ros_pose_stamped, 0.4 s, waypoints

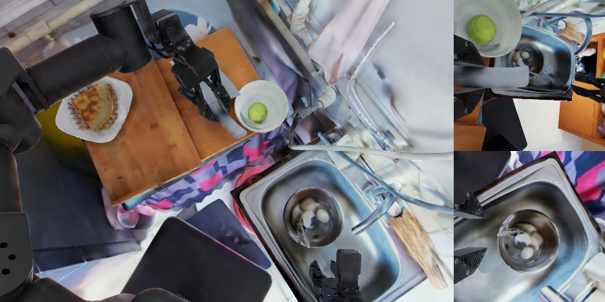R 257 -252 -50, 30 17 -94, 50 -87 1, 39. L 437 183 119, -22 -63 -74, -94 33 0, 30. Camera 215 28 966, 17 10 -98, 52 -86 0
right_pose: {position: {x: 0.2570, y: -0.2522, z: -0.0499}, orientation: {x: -0.951, y: -0.253, z: -0.169, w: 0.042}}
right_gripper: {position: 0.0392}
left_pose: {position: {x: 0.4369, y: 0.1826, z: 0.1188}, orientation: {x: 0.538, y: -0.763, z: 0.209, w: 0.293}}
left_gripper: {position: 0.0299}

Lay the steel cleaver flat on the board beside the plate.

right_pose: {position: {x: 0.2573, y: -0.2523, z: -0.0499}, orientation: {x: -0.951, y: -0.254, z: -0.170, w: 0.042}}
right_gripper: {position: 0.0400}
left_pose: {position: {x: 0.3519, y: 0.2422, z: 0.0825}, orientation: {x: 0.333, y: -0.870, z: 0.131, w: 0.339}}
left_gripper: {position: 0.0000}
